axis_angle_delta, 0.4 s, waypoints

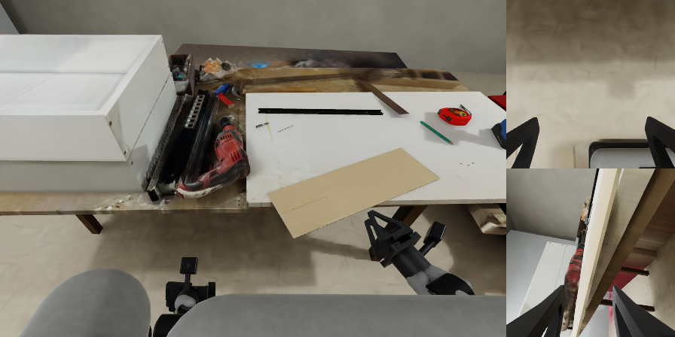R 387 -217 6, 91 41 0, 8 -17 -98, 40. L 335 232 -287, 63 1 -77, 0 -100 -1, 89. Base. Camera 64 60 506, 70 0 -72, 1 -100 0

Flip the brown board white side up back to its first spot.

right position: 0.0 -0.1 0.0; rotation: 0.91 0.42 -0.02 10.6; gripper: 4.0
left position: 0.0 0.0 0.0; gripper: 8.9
base: 0.0 0.0 0.0
